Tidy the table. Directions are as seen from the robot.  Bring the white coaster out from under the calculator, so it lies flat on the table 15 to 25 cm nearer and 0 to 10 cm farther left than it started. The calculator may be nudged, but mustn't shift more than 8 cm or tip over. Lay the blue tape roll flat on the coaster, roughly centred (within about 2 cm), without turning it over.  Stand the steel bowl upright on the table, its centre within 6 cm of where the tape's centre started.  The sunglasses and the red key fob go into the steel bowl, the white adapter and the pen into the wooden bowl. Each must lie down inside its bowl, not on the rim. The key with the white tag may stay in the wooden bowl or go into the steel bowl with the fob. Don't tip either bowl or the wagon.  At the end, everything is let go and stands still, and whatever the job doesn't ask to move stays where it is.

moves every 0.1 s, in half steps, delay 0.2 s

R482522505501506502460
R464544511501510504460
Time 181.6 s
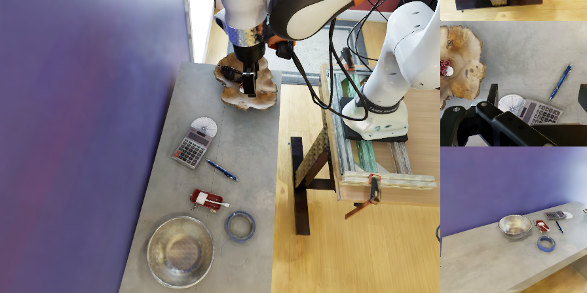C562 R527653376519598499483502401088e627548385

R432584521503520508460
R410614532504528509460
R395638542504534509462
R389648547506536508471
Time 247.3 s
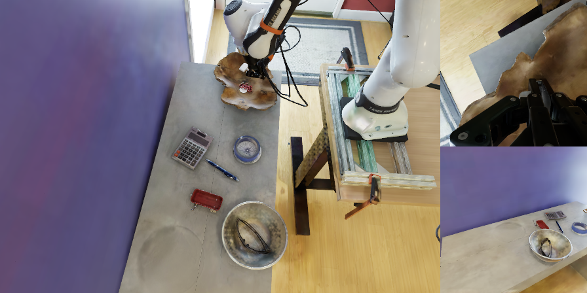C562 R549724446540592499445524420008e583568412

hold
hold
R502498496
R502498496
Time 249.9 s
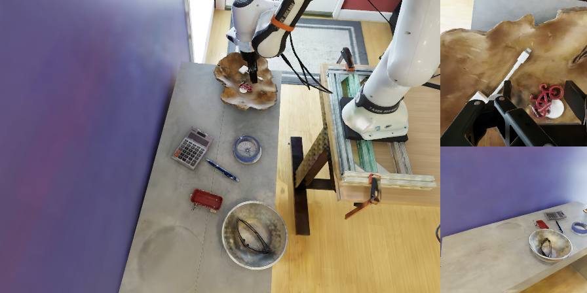C562 R538719441518598501507500400062e591562412

R473490482478436528500
R482488488485456520500
R489490495490474514500
R495490496494488509500
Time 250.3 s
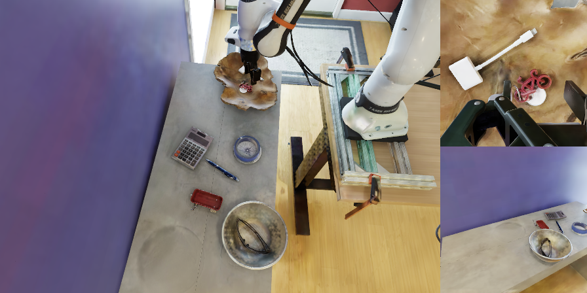C562 R534719439508600495537492407062e593562414

R495492496496492508500
R495492496497496507500
R496492498497498507500
R500492500
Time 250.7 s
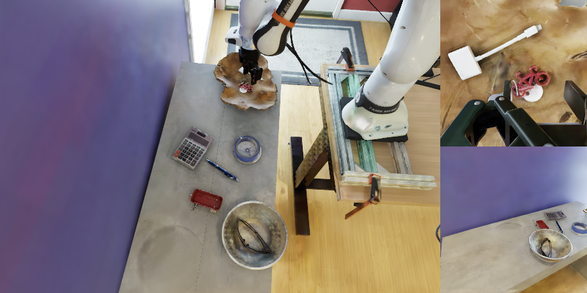C562 R534719439506600494541492409062e594562415

R501492502
R501494502
R500496500
hold
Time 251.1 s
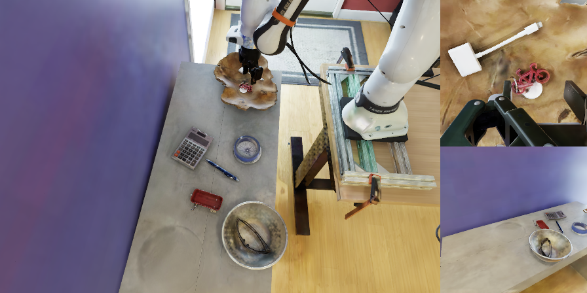C562 R534718439504600493542492410062e595561416

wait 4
R498520497
R495536496
R495538496
R495546496
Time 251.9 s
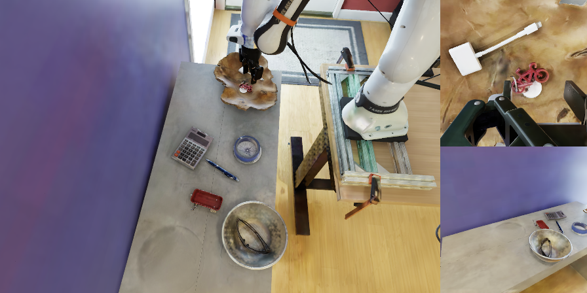C562 R534718438503600493542492410062e595561415

R496548498
R496548501
R494546502
R493542505
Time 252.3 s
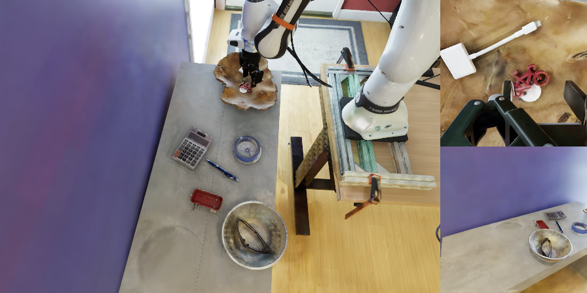C562 R534722437502600492542491410062e593563418

R492540506
R490538507
R489538508
R489536508
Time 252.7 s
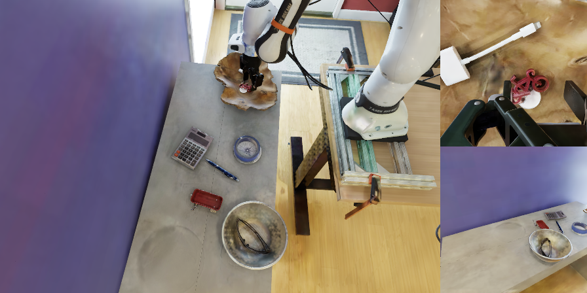C562 R535726436502600491542491410062e590565419

R490530510
R490524510
R490520510
R490518510
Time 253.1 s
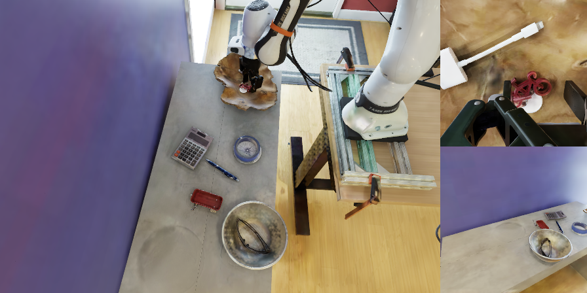C562 R535728436502600491542491410062e589567420

R491518509
R493518507
R495514503
R497508502
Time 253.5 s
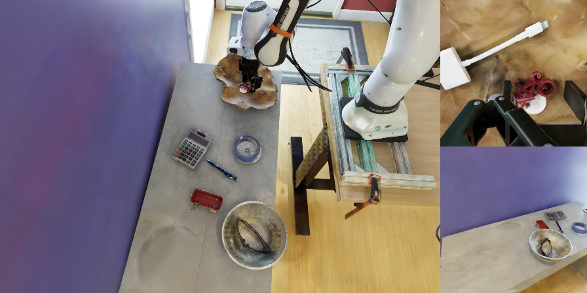C562 R534729437503600493542492410062e588568420

hold
hold
hold
R504498499
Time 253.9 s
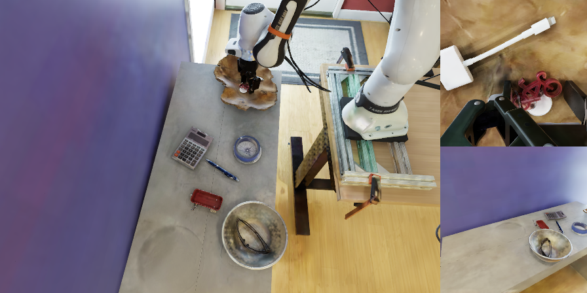C562 R533730437504600493542492410062e587569421

R504498499
R504498499
R504498499
R504498499
R504498499
R504498499
R504498499499502498460
R504498499499502498460
R504500499499502498460
R505496497499502498460
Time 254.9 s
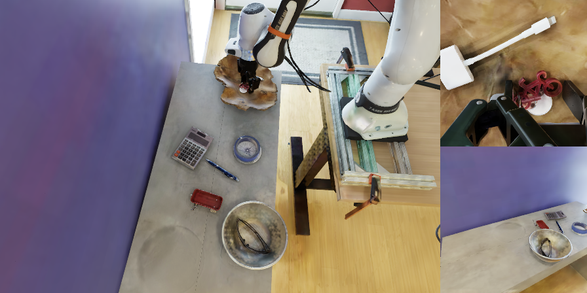C562 R533730437503600493542492409052e587569421

R505496497499502498460
R505496497499502498460
R505496497
R505496497
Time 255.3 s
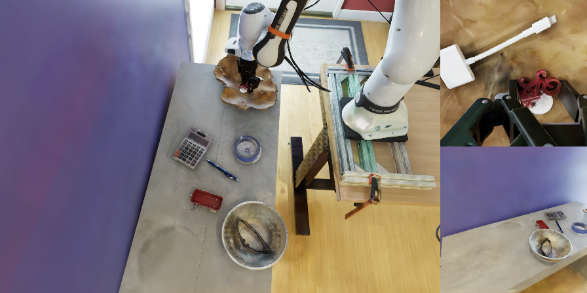C562 R533730437503600493541492409052e587568420

R505496497
R505496497
R505470497
R505446497
R496412491
R484386484
R477390475
R474404470
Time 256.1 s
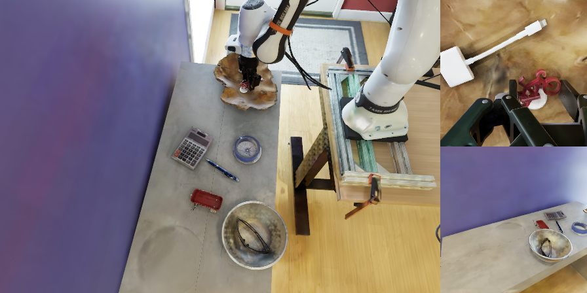C562 R533723437505600492540491409051e591564417

R483438475
R488464484
R494484492
R494492495
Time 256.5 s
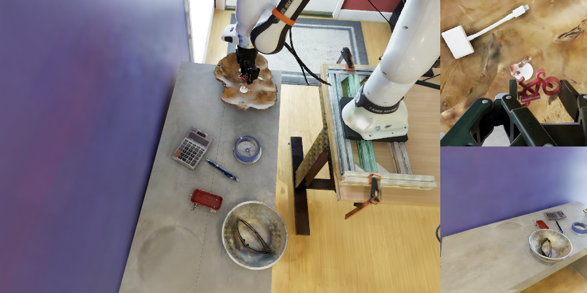C562 R530712434505600493541492409051e597559411

R492492496
R490492497
R489492498
R492492499
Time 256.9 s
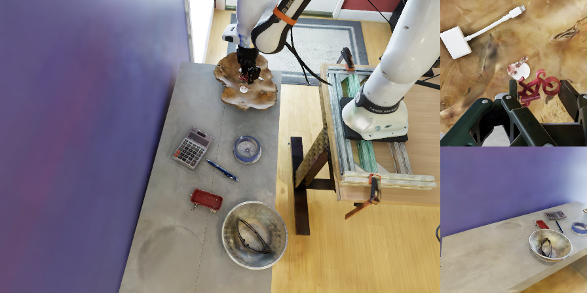C562 R531712433505600493540491409051e597558410

R494494502
R497498502
hold
hold
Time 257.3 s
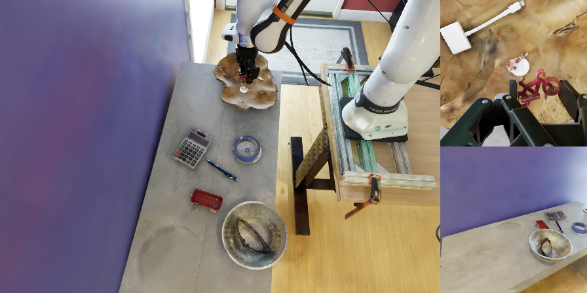C562 R530711433504600493541492409051e598558410

hold
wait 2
R484500477502498499490
R468498454
R442492411505496497490
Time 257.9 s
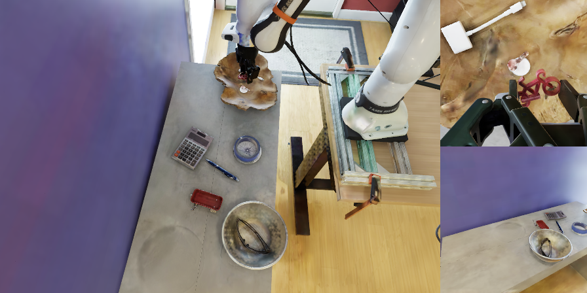C562 R530711432504600493541492409051e597558409

R419488378507496493490
R410486351510496490490
R408486342512494489490
R418490342512496489490
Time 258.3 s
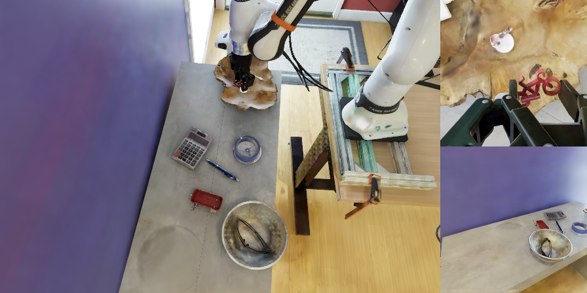C562 R521708416505600494544492411051e595558405

R427494344512496489490
R439496345512496489490
R447498342514496488490
R460498340514496488490
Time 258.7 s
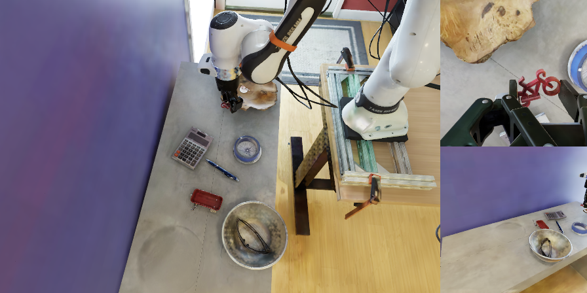C562 R511705390509600498548494413051e590559397

R471498337514496488490
R485498337516496488490
R495498337516496488490
R511498338518496490490
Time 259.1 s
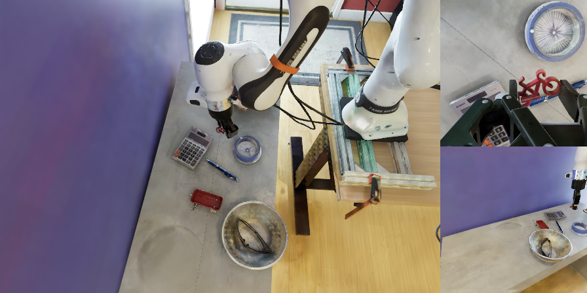C562 R508702363514599502552494415051e586561389

R522500340518496490490
R535502345518496490490
R544504347517496493490
R554508352517496493490
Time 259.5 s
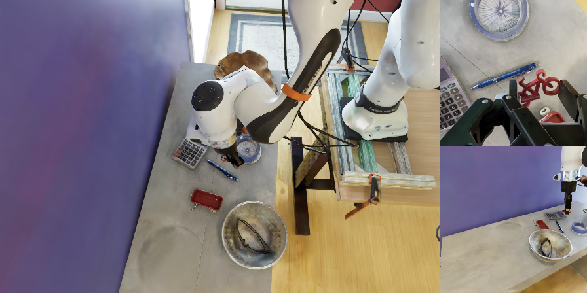C562 R513699336520598507555495417051e583563381

R564510355518496495490
R574518362518496495490
R578526367517496496490
R564554393515498497490
